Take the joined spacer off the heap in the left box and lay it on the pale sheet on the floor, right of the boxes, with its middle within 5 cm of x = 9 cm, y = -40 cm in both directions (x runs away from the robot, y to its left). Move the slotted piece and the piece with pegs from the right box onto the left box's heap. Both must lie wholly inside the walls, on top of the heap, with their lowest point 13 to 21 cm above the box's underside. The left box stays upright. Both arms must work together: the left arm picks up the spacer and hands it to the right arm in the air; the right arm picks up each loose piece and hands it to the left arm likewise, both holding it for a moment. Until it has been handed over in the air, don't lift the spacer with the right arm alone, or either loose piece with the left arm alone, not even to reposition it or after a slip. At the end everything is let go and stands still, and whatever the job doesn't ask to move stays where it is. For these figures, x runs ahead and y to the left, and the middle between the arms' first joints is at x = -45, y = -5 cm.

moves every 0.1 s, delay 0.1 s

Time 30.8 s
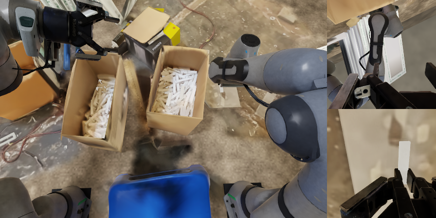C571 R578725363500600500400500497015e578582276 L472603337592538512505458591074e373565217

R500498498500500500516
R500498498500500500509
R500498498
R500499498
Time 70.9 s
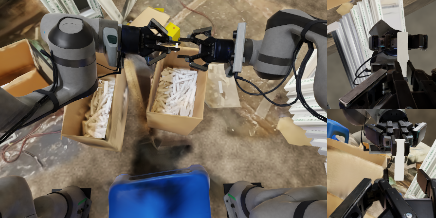C571 R511627347400497505506458590051e590563244 L512618342596526506506457590014e405563234

R496500498
R496500498
R497500498
R498500499
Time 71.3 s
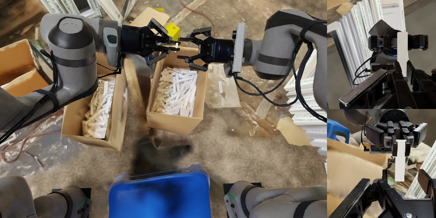C571 R511627347400497505505458590053e590563244 L512618342596526506506458591014e405563234

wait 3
R507500500 L492497500
R515500500 L484495500
R528500499 L473496496503503504490
R539501497 L465497490505506508490
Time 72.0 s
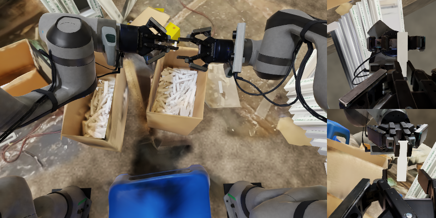C571 R512627347400497504505458590053e590564244 L511618343596526507505457590014e404563234

R548501496500500499514 L460500483507509513490
R552501495499500499514 L458501479509512516490
R553501493499500499524 L459503475510513517490
R553501491499500500513 L460505475510514519490
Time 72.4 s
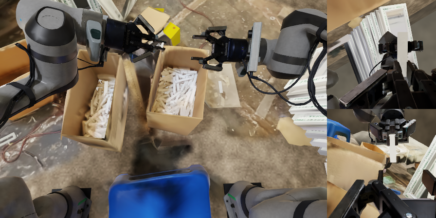C571 R524627347400497504505457590066e592564244 L500618341592539503517452586014e398562231

R537501491499500500511 L473505479507510513490
R537501491499500500512 L474506479507510514490
R539502490499499499510 L472509478508511516490
R531503490499499499510 L477509481506510513490
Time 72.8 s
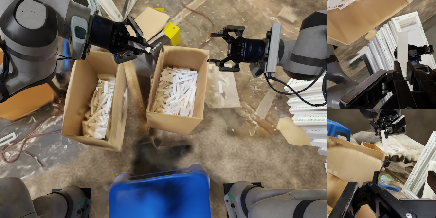C571 R536627347400497505506457590082e595564244 L490619337585553499533448579014e392562228

R522502493 L473507481507510514490
R511502495 L469508481508511517490
R504502494 L463509478509513520490
R502503494 L461507477510513521490
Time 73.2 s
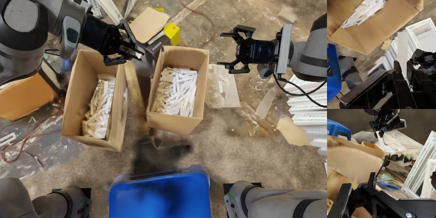C571 R542627346400496505506458590088e596564244 L483621333575566496549448570014e389562225

R502502495 L459506478511513521490
R502502496 L459507479511513521490
R503501497 L459508478511513521490
R503500498 L458510477510513522490
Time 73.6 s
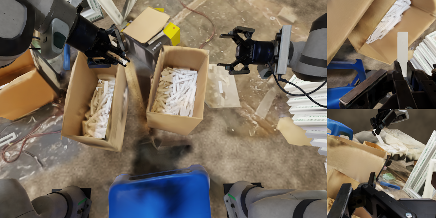C571 R542627345400497504505458591088e596564244 L471622329560580497567452556014e385562220

R502499498 L458510477510513522490
L457510478511512522490
L457510478511512522490
L456511478511513522490
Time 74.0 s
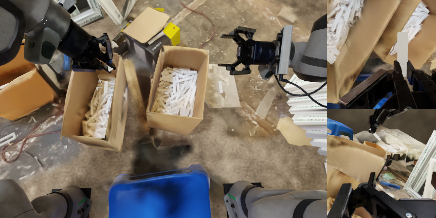C571 R543627345400497504505458591088e596564244 L460623324541591501583462542014e381563215

L456511477511513522490
L455511478511514522490
L455511479511514522490
L455512480511515522490
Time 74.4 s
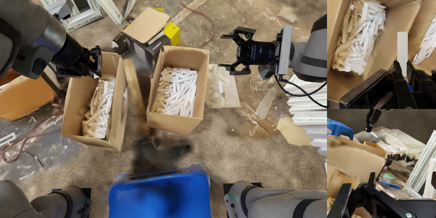C571 R543627345400497504505458591088e596564244 L449625319521597509593477529014e378564208

L460519482511514522490
L464526484510514521490
L472537487509513520490
L480546492509512518490
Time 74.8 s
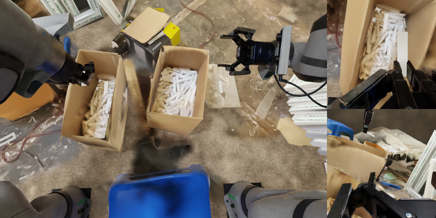C571 R543627345400497504505458591088e596563244 L440629315502598519598494517014e375566201

L486538496507510513490
L489540497505508510490
L490541499504506508490
L490538500504505507490
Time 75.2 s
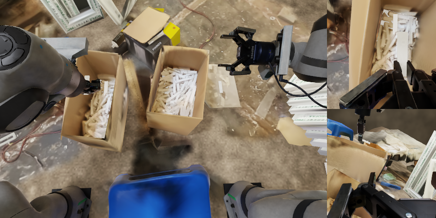C571 R543627345400497504505458591088e596563243 L438641313493597525600505508014e375567198

L491542500503503506490
L492545501502502505490
R500501502 L493544502502501505490
R500501502 L493547503501501504490
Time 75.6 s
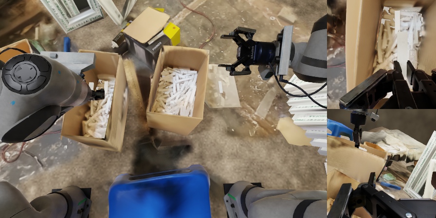C571 R543627344400497504505458591088e596563243 L437653312491596528600508505014e375567198

R500501502 L494550504501500504490
R500501502 L494549505500500504490
R500501502 L494551505500500504490
R500501502 L493552506499500504490
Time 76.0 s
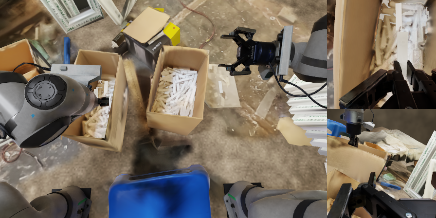C571 R543627344400497504505458591088e596563243 L437666312491595529600508505014e378566200

L494547506499500503490
L494547505499500503490
L495547504499500503490
L495544503499500503490
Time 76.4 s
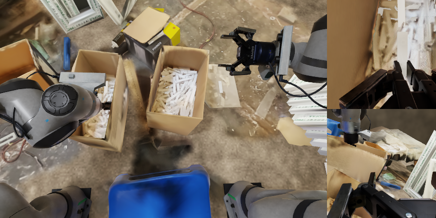C571 R543627345400497504505458591088e596563243 L436678313490595529600509505014e383563206

L495540503499501503490
L496530502499501503490
L496520502499501503490
L496513502499501503490
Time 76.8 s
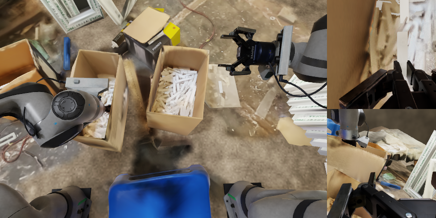C571 R543627345400497504505458591088e596563243 L436686313490595529599509505014e388562211

L497509502500501503490
L497508502500501503514
L497508502500501503513
L497507501499500502513
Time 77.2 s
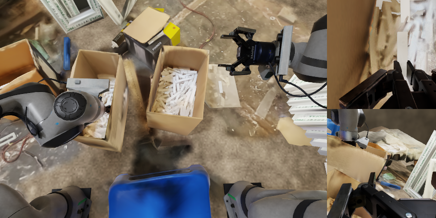C571 R543627345400497504505458591088e596563243 L436687313489595529599510505017e389562212

L498505501499500501507
L501502501
L501500502
L501499502
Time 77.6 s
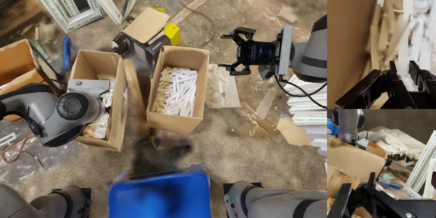C571 R543627345400497504505458591088e596563243 L435689313488595528599511505028e390561214

L501499502
L501499502
L501499502
L501499502
L501492502
L501486502
L501471501
L501457501
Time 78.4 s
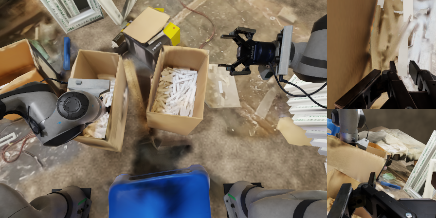C571 R543627345400497504505458591088e596563243 L435689313487595528599512505028e390561214

L501459498
L501452494
L501449490499501497500
L500452488499502497500
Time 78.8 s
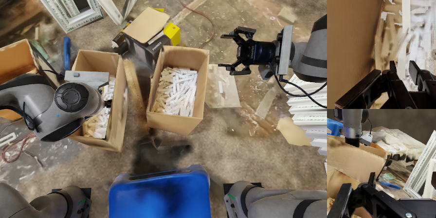C571 R543627345400497504505458591088e596563243 L435679316485594529599514506027e387562211

L500449487499502498500
L499448486498502498500
L498452485497501498500
L498450486497502498500
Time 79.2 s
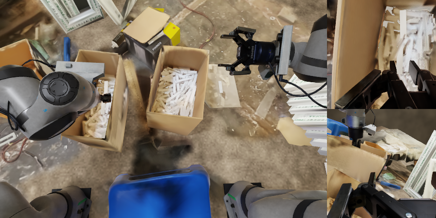C571 R543627345400498504505458591088e596563243 L436666317486594530599513506027e381564205

L498449486497502498500
L499453485497502498500
L499451485497502498500
L499452484497502499500
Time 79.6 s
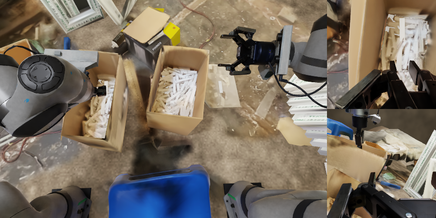C571 R543627345400498504505458591088e596563243 L435652317486594530599513507027e378565201

L499455484497502499500
L500466484497502498500
L500472484497503498540
L499476484497503498540
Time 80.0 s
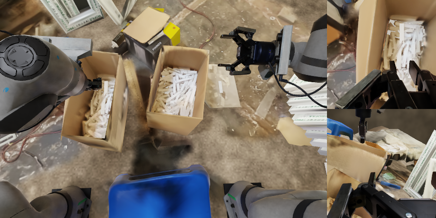C571 R543627345400498504505458591088e596563243 L435641318485594531599513507027e376566200

L499478483496503498540
L499478483496502498540
L499481483497503498533
L500483483497503498520
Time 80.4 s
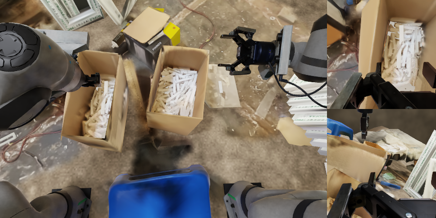C571 R543627345400498504505458591088e596563243 L435635318485594531599513507073e376566199

L500485482497503498508
L499485482496503498500
L499485482496503498500
L499487482496503498500
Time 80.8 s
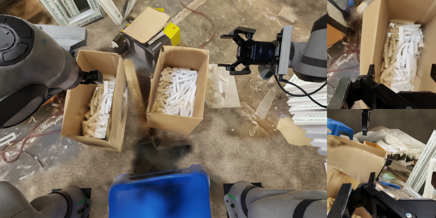C571 R543627345400498504505458591088e596563243 L435632318485594531599513507087e376566199

L499490482497503498500
L500493482497503498500
L500495482497503498500
L499496482497503498500
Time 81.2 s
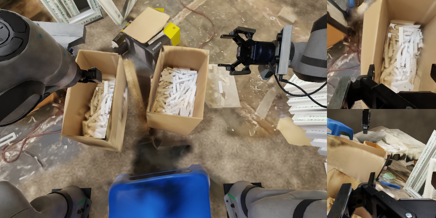C571 R543627345400498504505458591088e596563243 L435630318485594531599513507087e376566199

L499496482497503498500
L498495485498502498500
L497497489
L497500494
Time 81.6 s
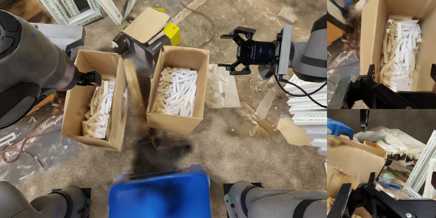C571 R543627345400498504505458591088e596563243 L436629314487595529599512505087e375567198

L497503498
L498506500
L499505501
L501503502
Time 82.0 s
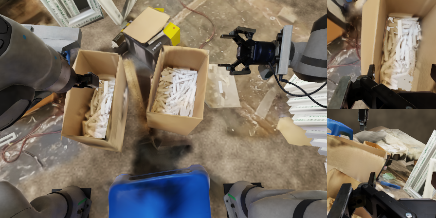C571 R543627345400498504505458591088e596563243 L435629313488595528599511504087e374568196

L502501503
L502499504
L502499504
L502500503
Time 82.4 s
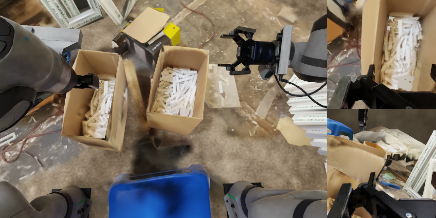C571 R543627345400497504505458591088e596563243 L435629313488595529599511505087e374568196

L501500502
hold
hold
hold
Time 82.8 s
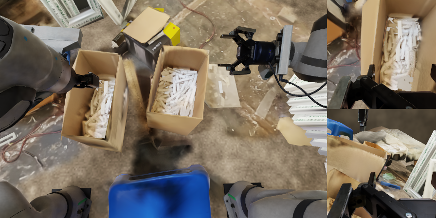C571 R543627345400497504505458591088e596563243 L435629313488595529599511504087e374568196

hold
hold
hold
hold
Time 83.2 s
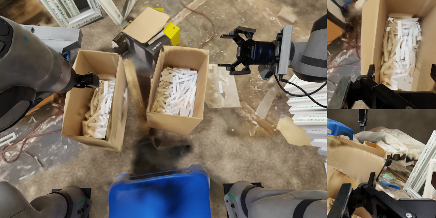C571 R543627345400497504505458591088e596563243 L435629313488595529599511504087e374568196

hold
hold
hold
hold
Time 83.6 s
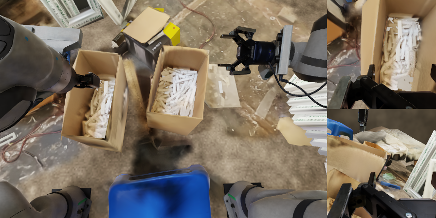C571 R543627345400497504505458591088e596563243 L435629313488595529599511504087e374568196

hold
hold
hold
hold
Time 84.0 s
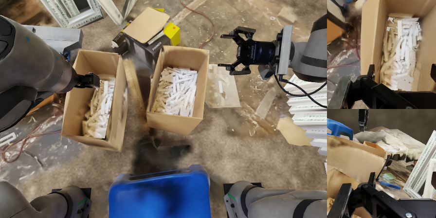C571 R543627345400497504505458591088e596563243 L435629313488595529599511504087e374568196

done
